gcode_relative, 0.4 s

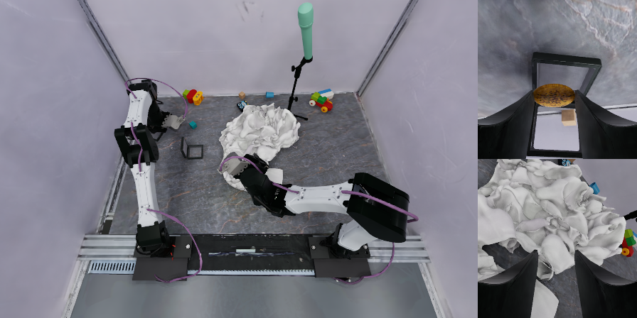R 284 -6 153, 93 28 -24, 37 -65 67, 39. L 516 432 41, 3 3 -100, -97 23 -2, 43. Camera -111 12 852, 49 3 -87, 1 -100 -3

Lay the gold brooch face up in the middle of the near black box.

T1 G91 G1 X0.0 Y0.0 Z0.0 A0.0 B0.0 C0.0 S40.0
T2 G91 G1 X12.4 Y-51.3 Z7.0 A0.0 B-2.6 C3.0 S28.4
